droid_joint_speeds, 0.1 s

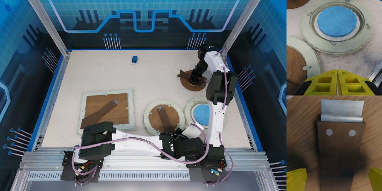R joints -5 143 127 -72 -3 116, 490 -326 22, 3 5 -100, -87 49 0, 74. L joints -85 117 85 -15 -34 -30, 105 -215 117, 57 -55 -60, -70 -71 -1, 0. Camera -108 4 844, 50 0 -87, 0 -100 0

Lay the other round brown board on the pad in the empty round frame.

[0.00, -0.02, -0.03, 0.01, 0.00, 0.00, 0.21, 0.00, 0.00, 0.00, 0.00, 0.00, 0.00, 1.00]
